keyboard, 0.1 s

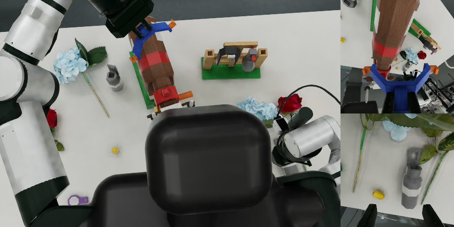R 362 1080 102, 3 99 -12, 95 1 32, 64. L -67 758 375, 43 88 -19, 75 -24 61, 16. Camera 1192, 0 98 22, 100 0 0

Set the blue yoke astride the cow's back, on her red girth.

R> d8 f9 s5 k1 e1 L> d4 f15 s4 i2 e5 j5 x16
